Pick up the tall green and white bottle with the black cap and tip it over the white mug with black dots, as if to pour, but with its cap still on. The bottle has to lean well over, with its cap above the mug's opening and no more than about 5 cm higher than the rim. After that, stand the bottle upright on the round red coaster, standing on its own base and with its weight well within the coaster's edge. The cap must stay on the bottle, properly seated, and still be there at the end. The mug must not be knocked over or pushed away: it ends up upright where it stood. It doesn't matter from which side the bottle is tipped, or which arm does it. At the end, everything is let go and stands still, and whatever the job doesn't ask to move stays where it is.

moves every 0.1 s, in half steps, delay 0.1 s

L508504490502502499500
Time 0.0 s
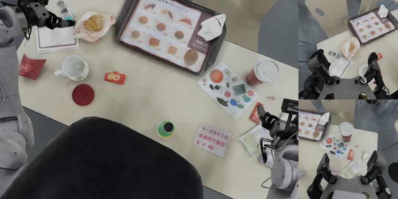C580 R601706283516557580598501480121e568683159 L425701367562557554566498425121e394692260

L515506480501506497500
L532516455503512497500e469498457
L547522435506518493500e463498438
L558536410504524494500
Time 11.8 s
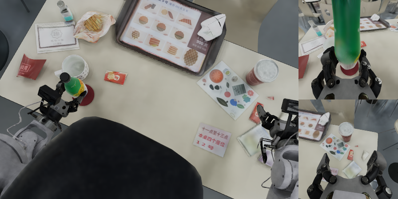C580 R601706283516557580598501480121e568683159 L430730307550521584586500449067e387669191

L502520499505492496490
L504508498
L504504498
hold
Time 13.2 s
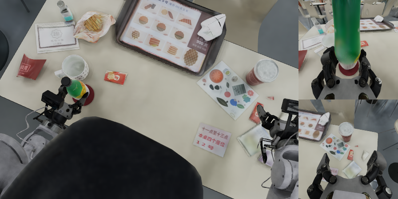C580 R601706283516557580598501480121e568683159 L431734306546517587589499454067e391672192

L500510500
L498510501
L500510500
L500500500
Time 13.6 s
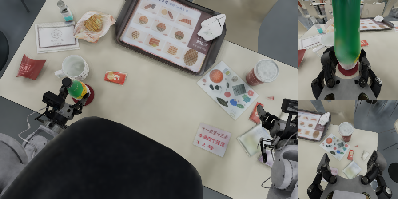C580 R601706283516557580598501480121e568683159 L431735306546516588589499454067e391673192

L500500500500500500490
L499500498
hold
hold
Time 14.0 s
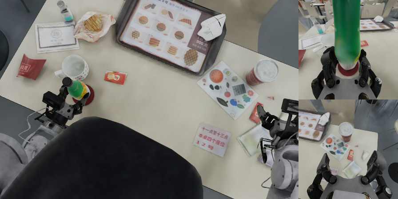C580 R601706283516557580598501480121e568683159 L431735306546516588589499454067e391673192

hold
L499500498500500500530
L499500498500500500530
L499500498500500500525
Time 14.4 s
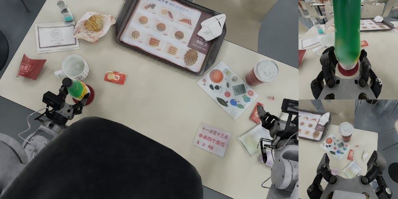C580 R601706283516557580598501480121e568683159 L431735306546516588589499454080e391673192

L500500500500500500507
hold
hold
hold
L492496488500504500525
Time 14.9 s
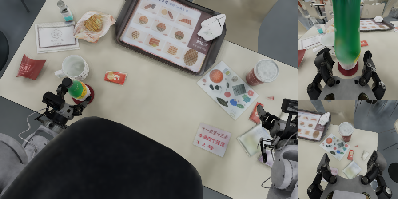C580 R601706283516557580598501480121e568683159 L431735305546516588589499454095e391672192

L485490476500506500525
L465470457500514500515
L451452441500520500500
L441438448499520503500
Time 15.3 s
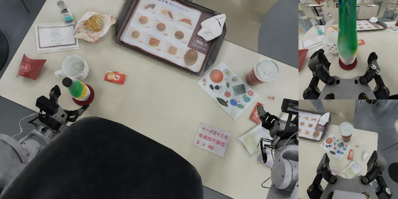C580 R601706283516557580598501480121e568683159 L427731299552515584585498447119e386666190

L443428458499520503500
L460440474501516502500
L474462486499510503500
L489482496
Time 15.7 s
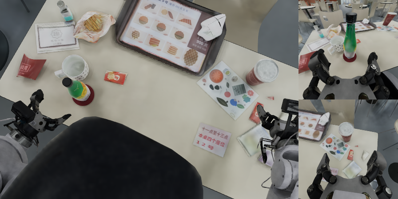C580 R601706283516557580598501480121e568683159 L417719291562516577578499438119e377653188

L496494500
L500498500
hold
hold
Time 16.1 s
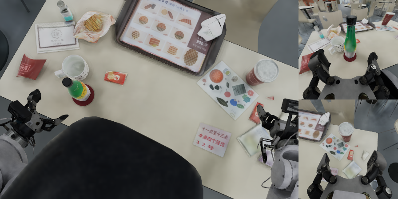C580 R601706283516557580598501480121e568683159 L417718291563516576577499437119e376651188

hold
hold
hold
hold
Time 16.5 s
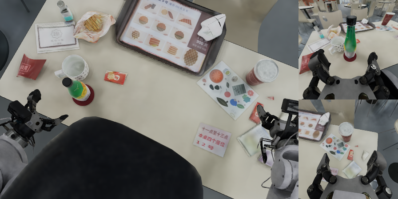C580 R601706283516557580598501480121e568683159 L416718291563516576577499437119e375651188

hold
hold
hold
hold
